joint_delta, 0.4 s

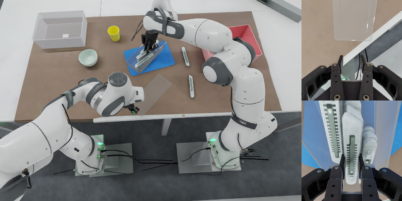R joints 23 37 10 -79 16 112 76, 566 36 68, -21 27 -94, -78 -63 -1, 23. L joints -40 -42 -23 -163 -18 123 -3, 169 139 92, 0 0 -100, -66 -75 0, 41. Camera -156 20 1026, 37 0 -93, -4 -100 -2

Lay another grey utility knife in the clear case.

R501501498502500495503478 L499500500500500500500501
